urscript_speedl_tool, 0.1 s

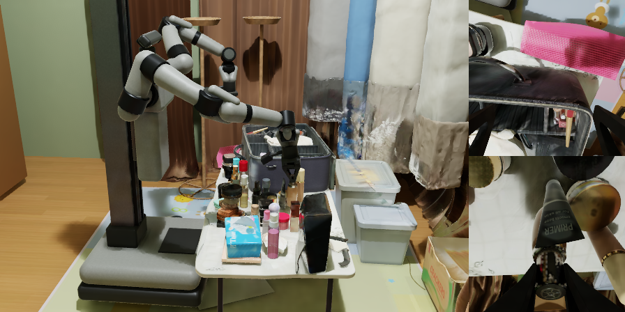R 218 698 1670, 14 99 1, 10 -2 99, 24. L -22 566 2176, 1 100 -1, -16 1 99, 90. Camera 829, 0 34 94, 100 0 0

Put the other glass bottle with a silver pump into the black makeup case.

speedl(in_tool([-0.037, 0.005, -0.233, 0.05, 0.00, -0.06]), a=5) # right
rq_move(205) # right
speedl(in_tool([0.000, 0.000, 0.000, 0.00, 0.00, 0.00]), a=5) # left
rq_move(1) # left
